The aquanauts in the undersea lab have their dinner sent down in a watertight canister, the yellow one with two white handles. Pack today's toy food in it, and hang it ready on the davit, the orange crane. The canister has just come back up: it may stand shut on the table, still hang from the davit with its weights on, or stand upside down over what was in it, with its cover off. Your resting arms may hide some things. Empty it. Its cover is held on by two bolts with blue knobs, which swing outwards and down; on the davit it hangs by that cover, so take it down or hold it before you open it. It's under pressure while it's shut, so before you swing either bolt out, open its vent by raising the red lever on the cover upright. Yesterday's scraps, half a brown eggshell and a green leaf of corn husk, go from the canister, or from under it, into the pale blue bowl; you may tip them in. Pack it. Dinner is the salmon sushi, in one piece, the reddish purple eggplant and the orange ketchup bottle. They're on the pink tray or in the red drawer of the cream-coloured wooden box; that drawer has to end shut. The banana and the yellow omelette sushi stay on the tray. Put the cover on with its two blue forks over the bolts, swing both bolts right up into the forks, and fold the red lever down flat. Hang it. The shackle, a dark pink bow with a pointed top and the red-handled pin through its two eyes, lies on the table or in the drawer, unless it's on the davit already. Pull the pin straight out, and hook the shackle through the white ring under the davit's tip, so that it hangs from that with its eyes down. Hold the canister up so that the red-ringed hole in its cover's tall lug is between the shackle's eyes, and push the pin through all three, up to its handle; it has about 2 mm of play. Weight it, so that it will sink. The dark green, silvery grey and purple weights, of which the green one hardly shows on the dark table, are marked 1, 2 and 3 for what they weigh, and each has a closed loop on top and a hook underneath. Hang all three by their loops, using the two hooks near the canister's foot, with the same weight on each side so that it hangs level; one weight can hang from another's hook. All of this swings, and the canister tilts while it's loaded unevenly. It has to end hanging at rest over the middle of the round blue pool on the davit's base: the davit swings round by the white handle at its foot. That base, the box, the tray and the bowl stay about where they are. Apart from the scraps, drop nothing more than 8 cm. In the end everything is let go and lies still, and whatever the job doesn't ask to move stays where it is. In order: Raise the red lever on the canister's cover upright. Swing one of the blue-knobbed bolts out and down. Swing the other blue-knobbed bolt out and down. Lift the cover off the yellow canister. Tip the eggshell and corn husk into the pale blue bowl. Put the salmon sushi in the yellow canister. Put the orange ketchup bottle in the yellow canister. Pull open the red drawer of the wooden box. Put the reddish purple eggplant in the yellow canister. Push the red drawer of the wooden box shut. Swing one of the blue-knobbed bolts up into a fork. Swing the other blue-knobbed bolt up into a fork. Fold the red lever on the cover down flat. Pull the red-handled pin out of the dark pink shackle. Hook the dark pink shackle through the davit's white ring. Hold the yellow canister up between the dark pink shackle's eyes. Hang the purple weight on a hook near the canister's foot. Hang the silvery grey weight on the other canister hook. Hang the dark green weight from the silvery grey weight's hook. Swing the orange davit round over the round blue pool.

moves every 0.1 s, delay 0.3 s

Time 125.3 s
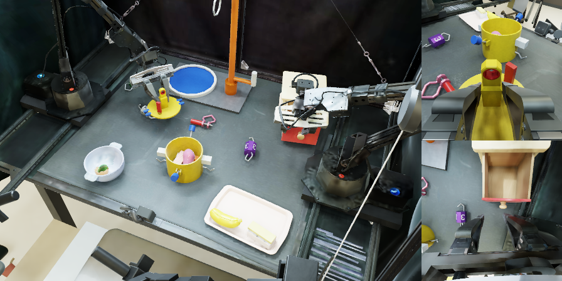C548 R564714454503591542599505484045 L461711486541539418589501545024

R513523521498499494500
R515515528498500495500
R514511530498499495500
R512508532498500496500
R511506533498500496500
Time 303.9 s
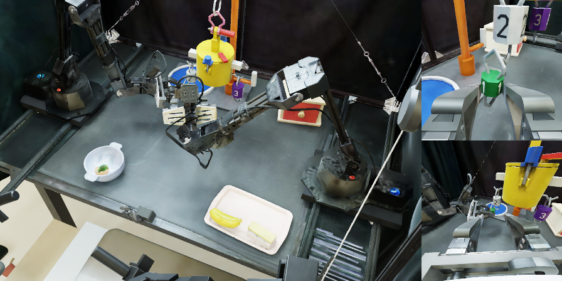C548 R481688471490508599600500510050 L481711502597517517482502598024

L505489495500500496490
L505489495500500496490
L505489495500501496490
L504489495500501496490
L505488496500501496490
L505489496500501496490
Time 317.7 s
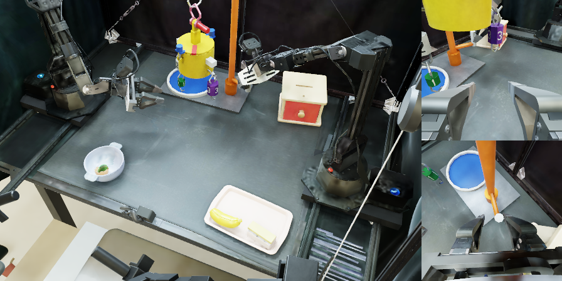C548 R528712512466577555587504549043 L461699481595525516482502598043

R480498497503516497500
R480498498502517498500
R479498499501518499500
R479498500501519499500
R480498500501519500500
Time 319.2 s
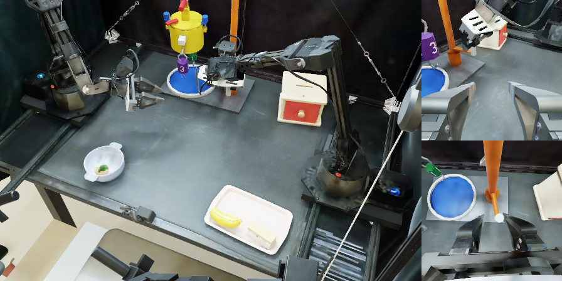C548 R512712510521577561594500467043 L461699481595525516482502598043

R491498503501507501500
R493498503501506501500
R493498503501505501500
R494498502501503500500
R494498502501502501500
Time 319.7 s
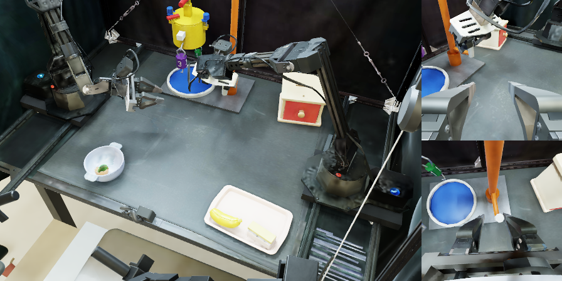C548 R510712511530577557589500454043 L461699481595525516482502598043

R495499502
R495498502501501501500
R496498501
R497498501
R497498501
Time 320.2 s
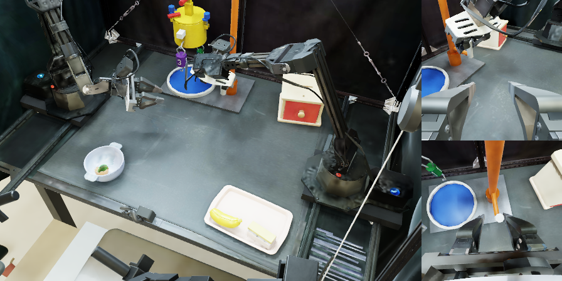C548 R509712511532577555587499450043 L461699481595525516482502598043

R496498502
R496498501
R496498501
R497497502
R497497502
R497498501
R497498501
R497497502
R497498501
R497498501
R497498501
R497497502
R497498501
R499496499501496501500
R501493497501492501500
R502484494501490500500
R501476492501491500500
R499468489502494500500
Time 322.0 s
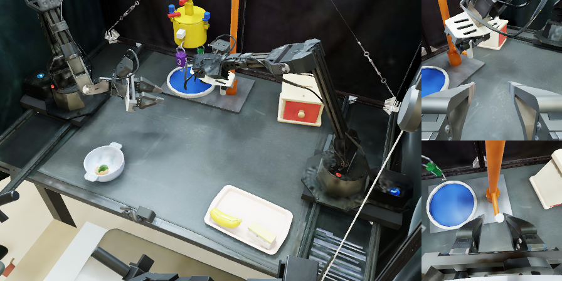C548 R509713511532577556587500451043 L461699481595525516482502598043

R497463487503496500500
R500464481508494499500
R502465477514490498500
R503470474518487498500
R504474474520485497500
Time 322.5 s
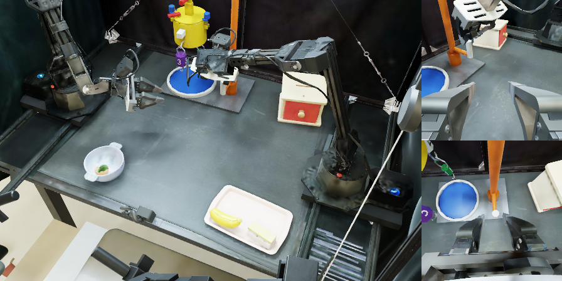C548 R509703507526576560592500460043 L461699481595525516482502598043

R506477474520485496500
R507478475520485496500
R506479475520485496500
R506480475520485496500
R506480475520485495500
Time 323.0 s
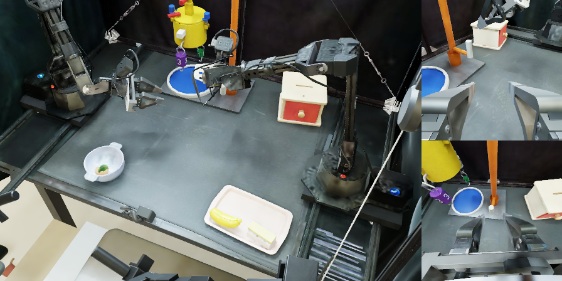C548 R510692495515557581597505478043 L461699481595525516482502598043

R506481475521485495500
R506483478518487496500
R505485481516489496500
R504491489510493497500
R502496495505497498500
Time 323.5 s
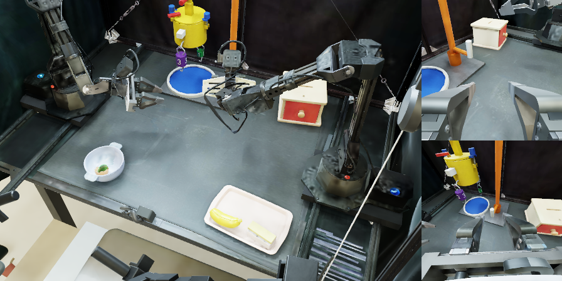C548 R511683484498530595600503501043 L461699481595525516482502598043

R502500499
R502501500
R502502500
hold
hold
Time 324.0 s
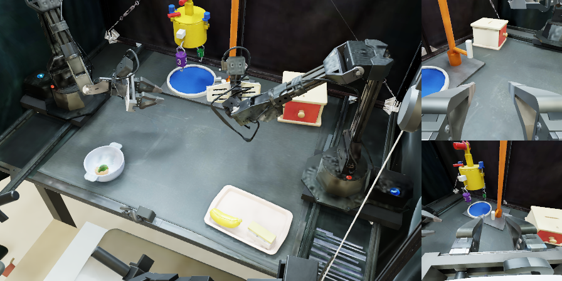C548 R512680480491521597600501509043 L461699481595525516482502598043

hold
R502502500
R501501500
hold
hold
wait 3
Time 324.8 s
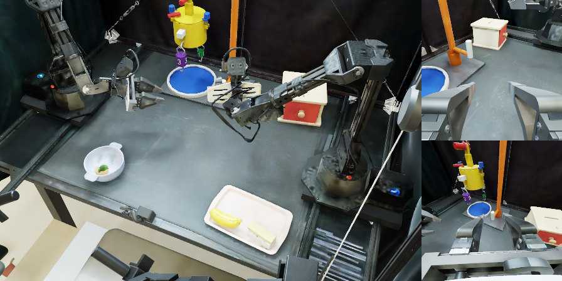C548 R512680480491520598600500509043 L461699481595525516483502598043

hold
hold
hold
hold
hold
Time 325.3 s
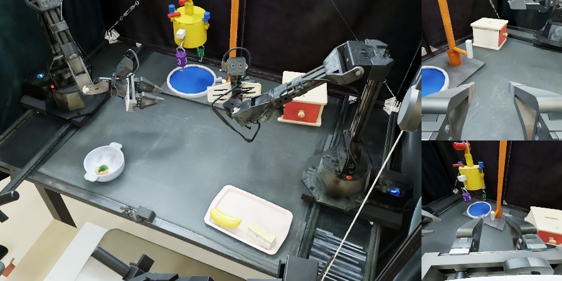C548 R512680480491520598600500509043 L461699481595525516483502598043

hold
hold
hold
hold
hold
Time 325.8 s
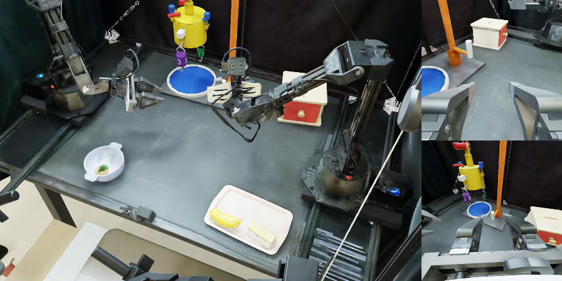C548 R512680480491520598600500509043 L461699481595525516483502598043

done
